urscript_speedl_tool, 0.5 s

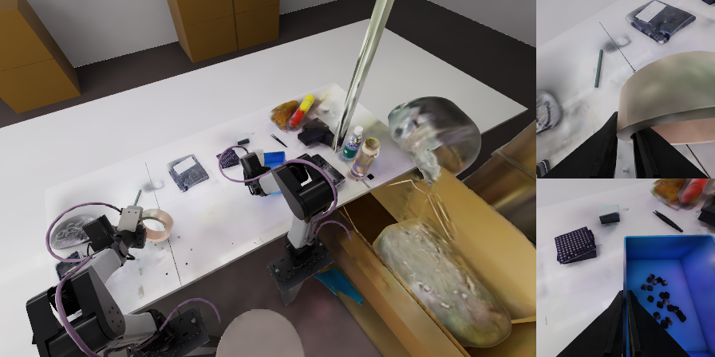R -48 805 589, -8 67 74, 99 0 11, 5. L -447 792 343, -10 70 70, 98 17 -3, 16. Camera 873, 0 82 57, 100 0 0

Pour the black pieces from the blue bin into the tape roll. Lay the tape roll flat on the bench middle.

speedl(in_tool([0.000, 0.000, 0.000, 0.00, 0.00, 0.00]), a=5) # right
rq_move(255) # right
speedl(in_tool([0.010, 0.080, 0.006, -0.04, -0.66, -0.20]), a=5) # left
rq_move(255) # left
